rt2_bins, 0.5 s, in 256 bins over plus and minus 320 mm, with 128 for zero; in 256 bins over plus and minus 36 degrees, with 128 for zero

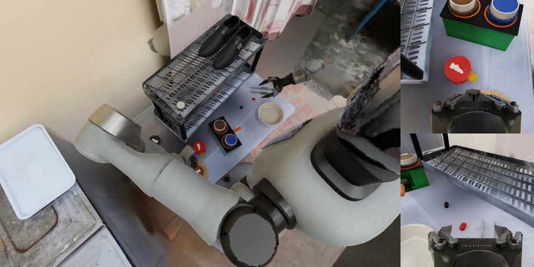R 375 -422 51, 44 68 -58, 81 -58 -6, 86. L 287 128 68, 7 -43 -90, -99 -16 0, 0. Camera 88 256 1091, 27 -21 -94, -62 -79 0

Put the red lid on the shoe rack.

0 124 109 129 124 117 110 40 128 128 128 128 128 128 255
